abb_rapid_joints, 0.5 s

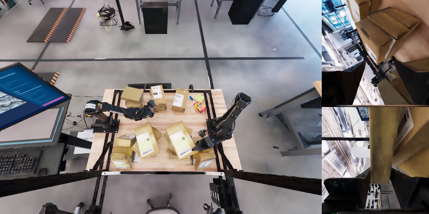R joints 52 60 37 21 28 90, -230 -172 325, -40 92 -3, 3 -2 -100, 38. L joints 4 90 47 1 -53 82, 159 101 159, 82 -39 -41, -12 59 -80, 68. Camera -302 8 1051, 43 1 -90, 0 -100 -1
T_ROB_R: MoveAbsJ [51.6,60.1,37.3,21.4,28.0,89.8], vmax, fine, tool0;
T_ROB_R: g_MoveTo 38.0;
T_ROB_L: MoveAbsJ [4.2,90.5,46.7,1.3,-53.1,82.5], vmax, fine, tool0;
T_ROB_L: g_MoveTo 67.7;

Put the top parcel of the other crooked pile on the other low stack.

T_ROB_R: MoveAbsJ [36.7,43.7,38.2,5.0,20.4,84.6], vmax, fine, tool0;
T_ROB_R: g_MoveTo 22.9;
T_ROB_L: g_MoveTo 68.0;
